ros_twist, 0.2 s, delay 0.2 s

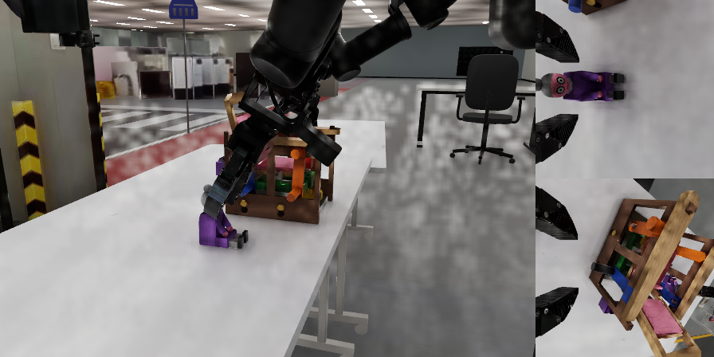R 438 -219 109, 14 69 -71, 90 21 38, 63. L 457 172 68, 47 0 -88, -1 100 0, 68. Camera 174 842 318, 27 -92 -27, -96 -28 0

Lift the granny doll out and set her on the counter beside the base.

right_twist: {linear: {x: 0.000, y: 0.000, z: 0.000}, angular: {x: 0.00, y: 0.00, z: 0.00}}
right_gripper: {position: 0.063}
left_twist: {linear: {x: -0.042, y: -0.001, z: 0.086}, angular: {x: 0.00, y: 0.00, z: 0.00}}
left_gripper: {position: 0.069}
